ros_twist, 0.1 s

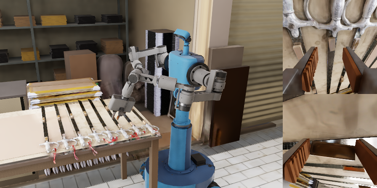R 425 -195 33, 37 -27 -89, 27 95 -17, 48. L 582 223 112, 30 -31 -90, 95 5 30, 26. Camera 950 1673 806, -32 -88 -34, -94 35 0

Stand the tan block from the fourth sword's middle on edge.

right_twist: {linear: {x: -0.014, y: 0.005, z: -0.007}, angular: {x: 0.12, y: -0.05, z: -0.14}}
right_gripper: {position: 0.043}
left_twist: {linear: {x: 0.000, y: 0.000, z: 0.000}, angular: {x: 0.00, y: 0.00, z: 0.00}}
left_gripper: {position: 0.026}
